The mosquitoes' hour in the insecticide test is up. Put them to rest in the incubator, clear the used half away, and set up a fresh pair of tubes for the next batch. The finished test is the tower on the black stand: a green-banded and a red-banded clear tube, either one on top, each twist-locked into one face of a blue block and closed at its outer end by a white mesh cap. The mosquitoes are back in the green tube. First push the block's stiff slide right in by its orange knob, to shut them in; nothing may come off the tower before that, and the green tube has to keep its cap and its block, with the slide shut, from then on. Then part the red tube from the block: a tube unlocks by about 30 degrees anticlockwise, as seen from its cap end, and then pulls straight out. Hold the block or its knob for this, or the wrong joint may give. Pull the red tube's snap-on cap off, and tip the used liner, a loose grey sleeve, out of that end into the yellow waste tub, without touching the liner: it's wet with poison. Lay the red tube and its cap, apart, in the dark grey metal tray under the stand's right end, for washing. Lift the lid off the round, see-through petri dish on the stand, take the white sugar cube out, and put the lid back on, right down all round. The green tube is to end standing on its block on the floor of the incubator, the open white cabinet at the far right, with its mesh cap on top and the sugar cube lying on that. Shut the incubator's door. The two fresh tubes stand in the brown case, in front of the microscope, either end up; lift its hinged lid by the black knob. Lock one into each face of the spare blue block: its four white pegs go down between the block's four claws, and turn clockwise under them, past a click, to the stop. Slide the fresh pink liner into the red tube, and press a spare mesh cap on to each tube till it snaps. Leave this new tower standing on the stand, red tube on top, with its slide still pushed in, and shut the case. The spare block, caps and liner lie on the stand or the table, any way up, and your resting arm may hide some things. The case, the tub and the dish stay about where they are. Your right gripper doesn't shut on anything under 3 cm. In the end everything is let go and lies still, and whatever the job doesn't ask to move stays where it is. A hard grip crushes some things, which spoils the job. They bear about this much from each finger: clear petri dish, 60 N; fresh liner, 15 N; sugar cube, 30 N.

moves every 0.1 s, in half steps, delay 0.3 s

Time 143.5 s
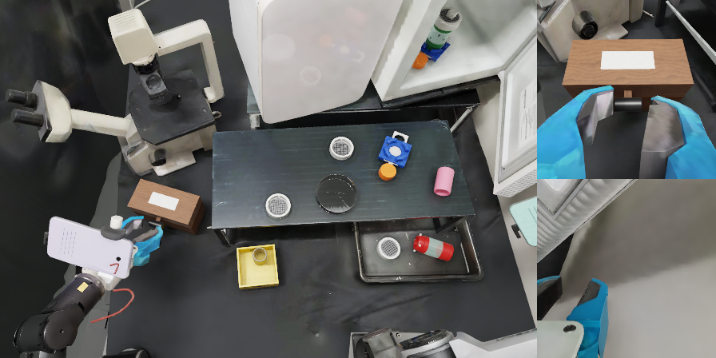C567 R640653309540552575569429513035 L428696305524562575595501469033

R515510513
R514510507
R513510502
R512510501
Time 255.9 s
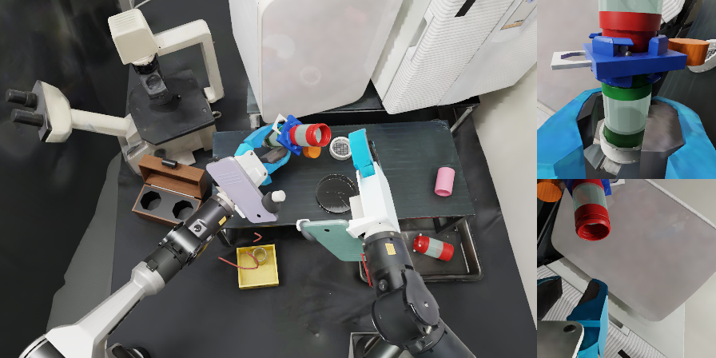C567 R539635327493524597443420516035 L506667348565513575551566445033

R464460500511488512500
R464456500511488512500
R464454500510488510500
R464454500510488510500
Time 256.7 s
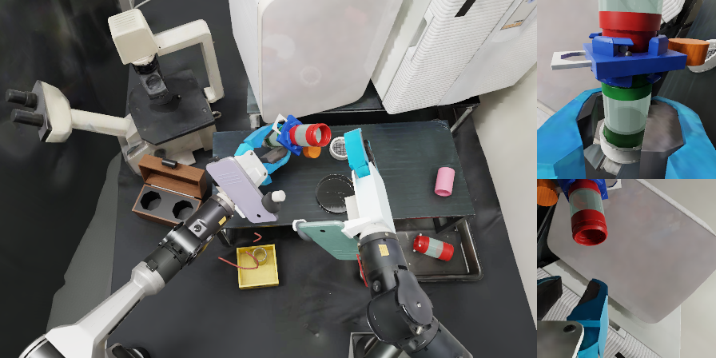C567 R536634328491522597444418513035 L506667348565513575551566445033

R496494499
hold
R503502499
R504504498
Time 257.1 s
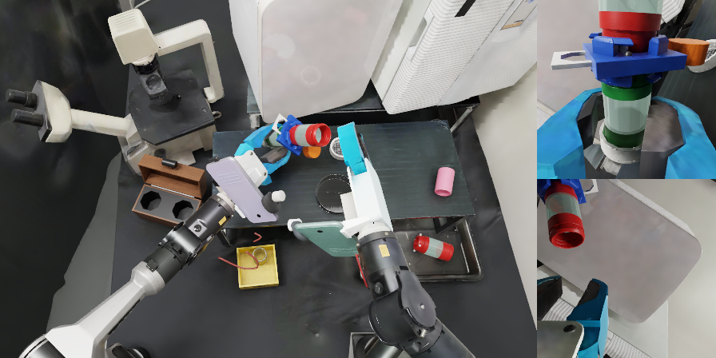C567 R533630328486518597447416508035 L506667348565513575551566445033

R504502501
R504502501
R504502501
hold
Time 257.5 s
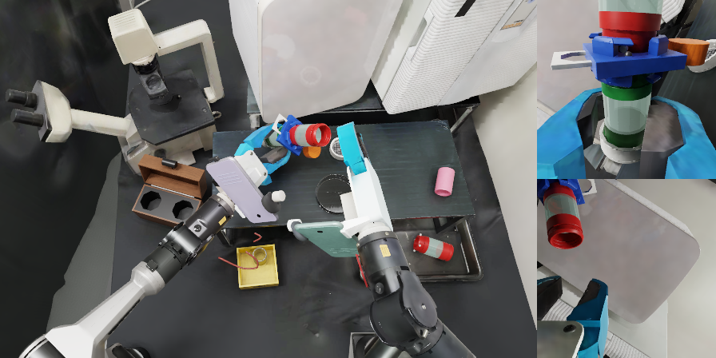C567 R533630328486518597447416508035 L506667348565513575551566445033

hold
R503500499500500500495
R503500499500500500495
R500500500500500500495
hold
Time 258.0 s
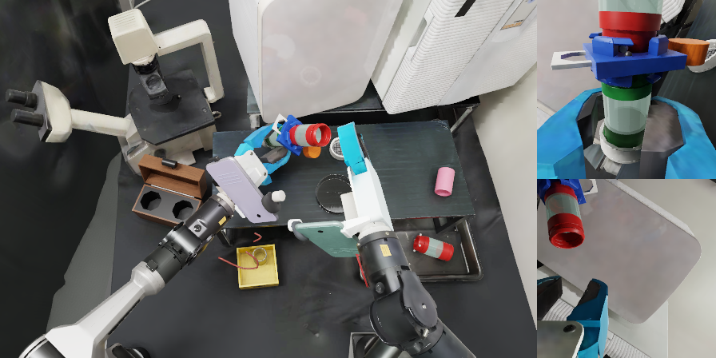C567 R533630328486518597446416508032 L506667348565513575551566445033

hold
hold
hold
hold
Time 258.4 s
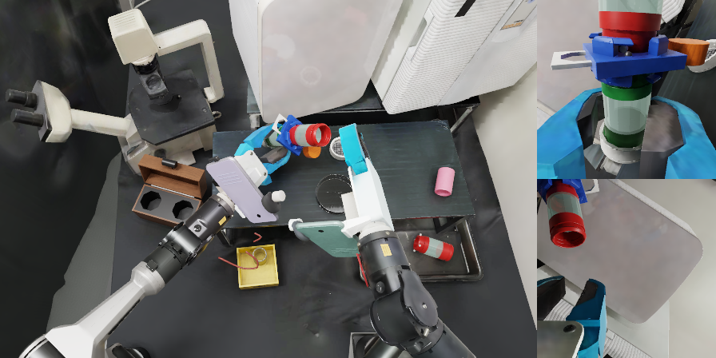C567 R534630328487519597446416509028 L506667348565513575551566445033

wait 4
R506504499498500496500 L492500497501500498490
R513510499497502493500 L485502494501500496490
R527522496490502486500 L461504486500496493490
R541534494484504482500 L441502477498494489490
R553546493478506475500 L420496472490488493490
R561548488476506472500 L411492471482484495490
R551540489480504477500 L426492477482486498490
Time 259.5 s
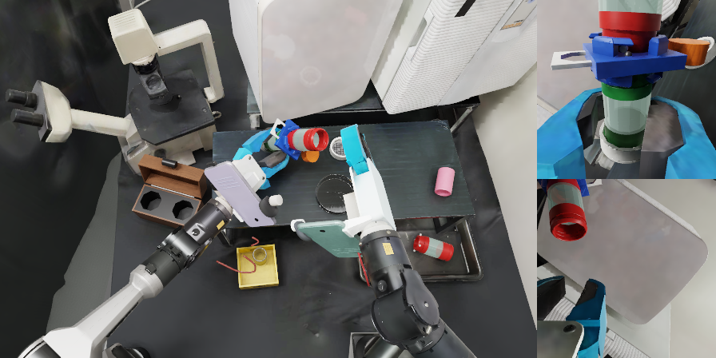C567 R537633328489523597441420513028 L503669345565513575552565444033

R552542487478502475500 L425500476476484503490
R558544486476502474500 L418508471468480508490
R546536490481502478500 L431510477473484508490
R543536490481500478500 L428500475475482505490
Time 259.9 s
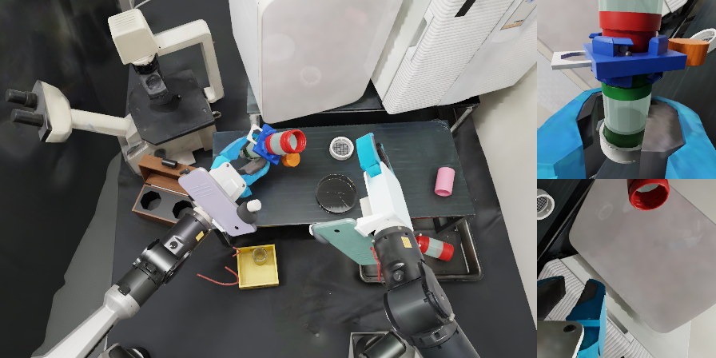C567 R546640327496536593431431524028 L492667340559518578557559443033

R546538490479500478500 L423494472478482504490
R548536489479500478500 L421492471478480504490
R549538488479498478509 L414496470482480502490
R552544492477498477509 L408504472485478497490
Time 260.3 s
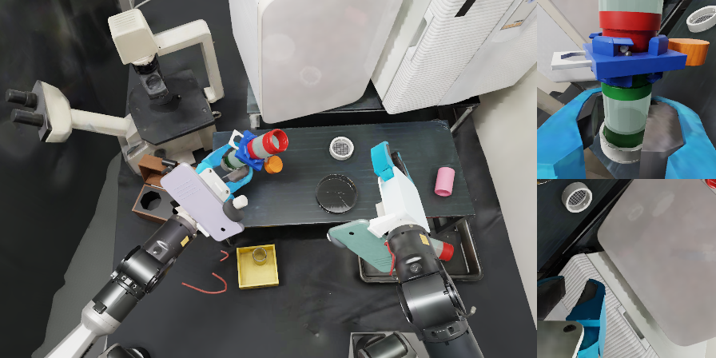C567 R555645324503545589424443532028 L481668335551533579560552439033

R549542492476496479505 L410508475489480495490
R552544492474496478507 L422522476492482494490
R558548489472494476507 L432536476493484493490
R549542492476494482500 L447540481492488494490
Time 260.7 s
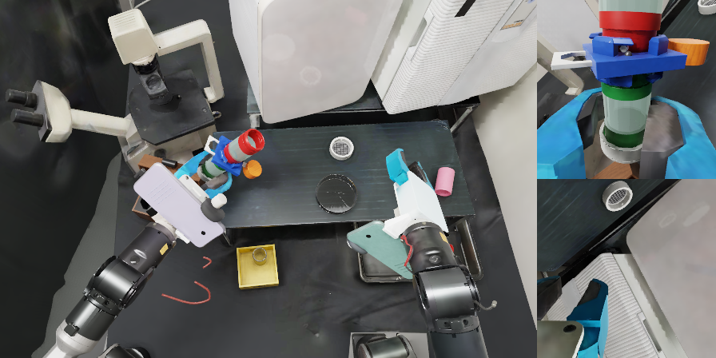C567 R565651323511555583417458538036 L468666330544539581567547442033

R552542492476492482506 L463534490495492497490
R556542492475492480506 L475522495498494496490
R551538493478492483500 L481514497
R551538493477492484500 L487506498
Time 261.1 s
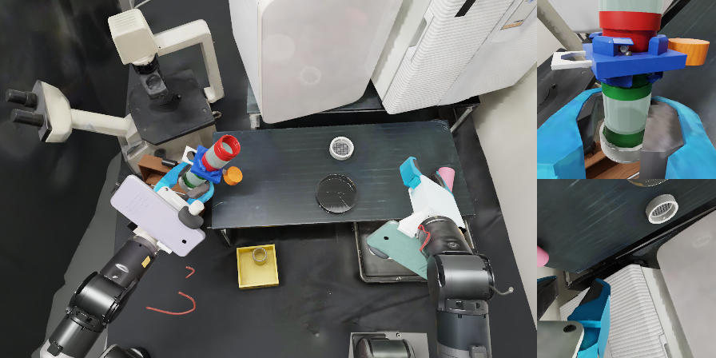C567 R575657321517565575412475541046 L460671327539541583572543445033

R548538494479492488500 L490502500
R545534494481492489500 L492500502
R531524497486492493500 L493500503
R523520499489492495500 L492502502
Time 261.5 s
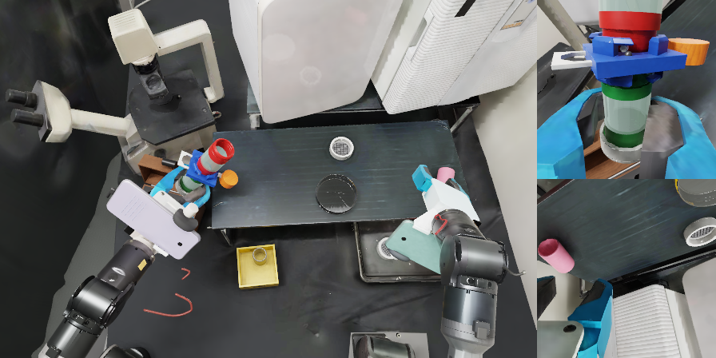C567 R585665320522573565409491541048 L459672326539540583573541445033

R520518499491494496500 L492502502
R517516500492496497500 L493502503
R514514500494496498500 L497500501
R512512501494496498500
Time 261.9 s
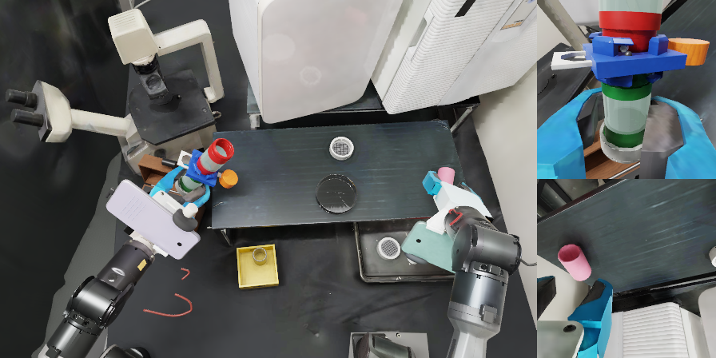C567 R591669319523577560407498538048 L458672326539540583573541446033

R509510501
R508510503496498499500
R509510501
R508510503497498501500
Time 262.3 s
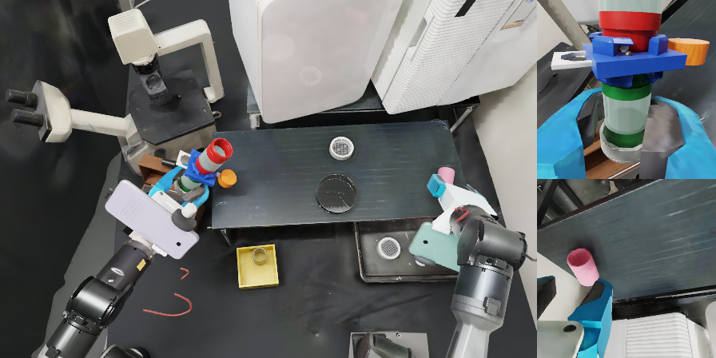C567 R594671318524579557407502536048 L458672326539540583573541446033

R504506501
R499504504
R498502503
R497502505
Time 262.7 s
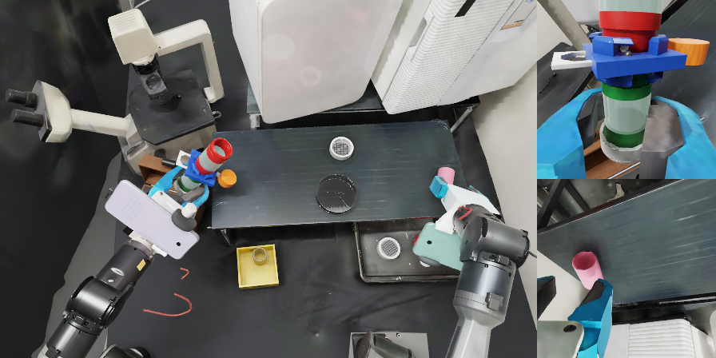C567 R596672318525580555406505535048 L458672326539540583573541446033

R495500504
R495500504
R498500503
hold
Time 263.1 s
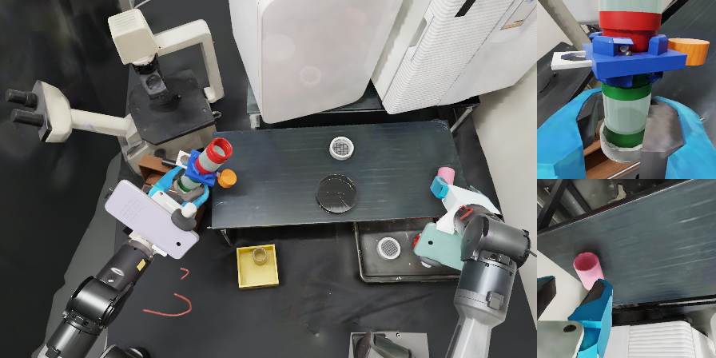C567 R596672318524580555406505535048 L458672326539540583574541446033

hold
hold
hold
R501506503
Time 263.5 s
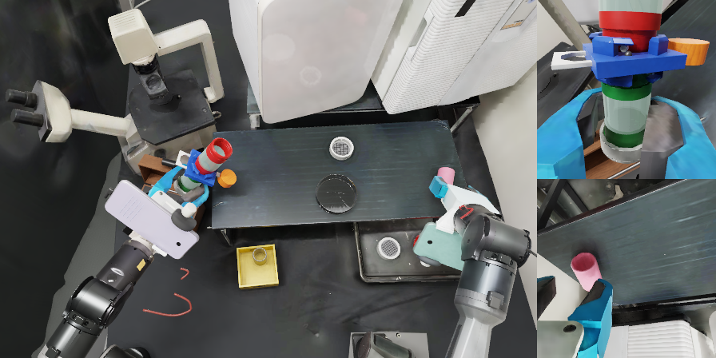C567 R595673318523580556406503535048 L458672326539540583574541446033

R502512504
R503524507
R503536509
R503544509
R504542508
R504532505
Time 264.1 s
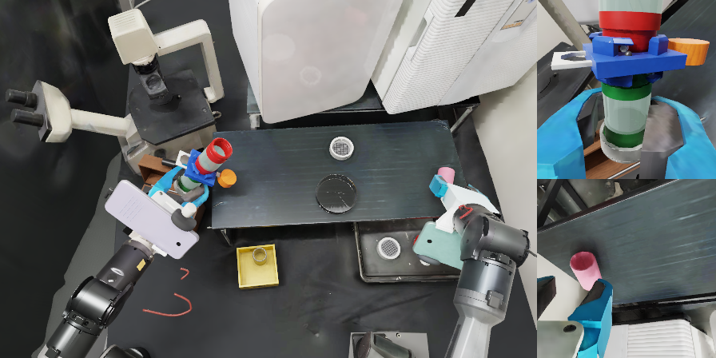C567 R596674319524579556406503535048 L458672326539540583574541446033

R502528504
R502526504
R502526504
R501526503
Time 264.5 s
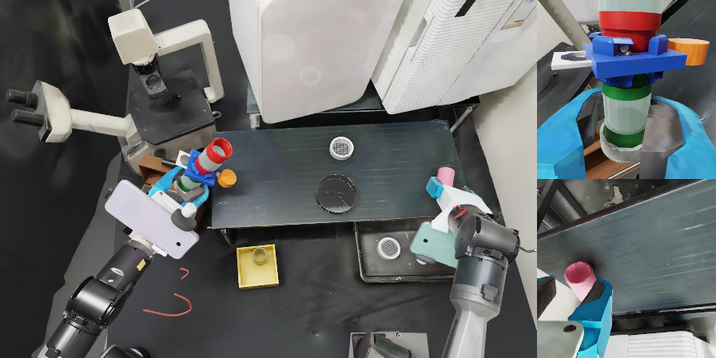C567 R596679321524579556406503535048 L458672326539540583574541446033

R501526503
R501526503
R501522503
R500516500500498500495
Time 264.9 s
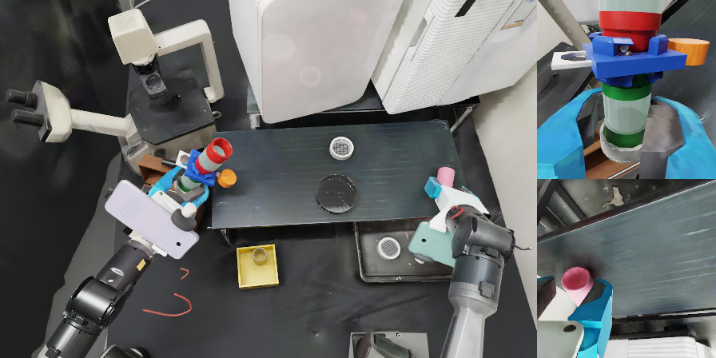C567 R597682322524579556406503535048 L458672326539540583574541446033

R498512499500498500495
R499510497498498499495
R498508496498500499495
R498508496500500500495
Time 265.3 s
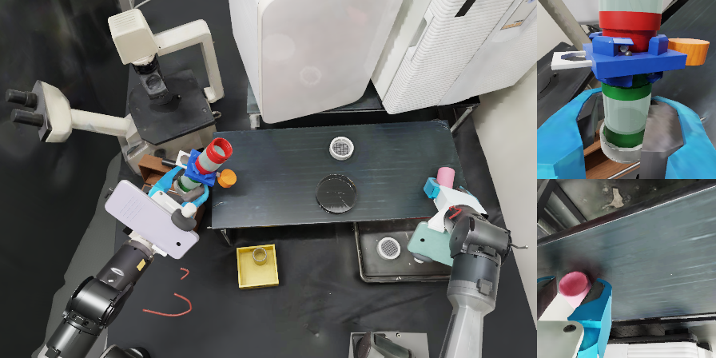C567 R597683322524579556406504534044 L458672326539540583574541446033

R499508497
R499506497
R496506495
R496506495
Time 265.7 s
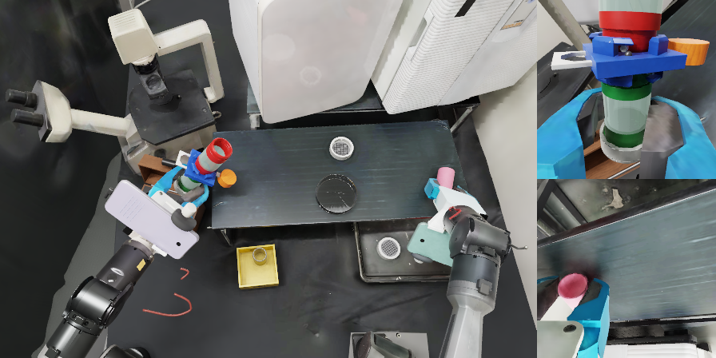C567 R597684322524579557406503534038 L458672326539540583574541446033

R497506493
R499506494
R499506494497500501495
R498504496497500501495
R498504496
R498504496
